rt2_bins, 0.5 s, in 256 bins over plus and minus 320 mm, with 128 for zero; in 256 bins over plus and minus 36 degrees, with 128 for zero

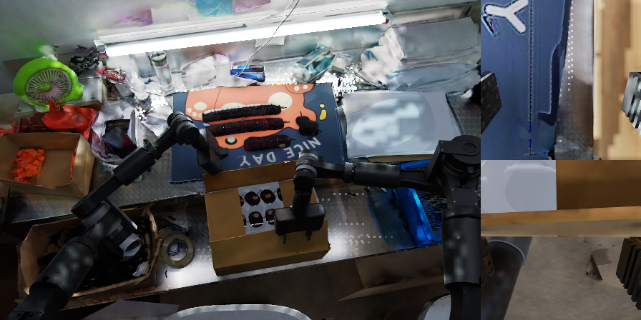R 345 -188 231, -27 -2 -96, 12 -99 -1, 73. L 608 47 235, -7 -42 -90, -98 -13 14, 73. Camera 53 -19 1314, 47 0 -88, -2 -100 -2

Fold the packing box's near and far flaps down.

0 136 129 120 128 128 128 25 117 127 126 128 128 128 25
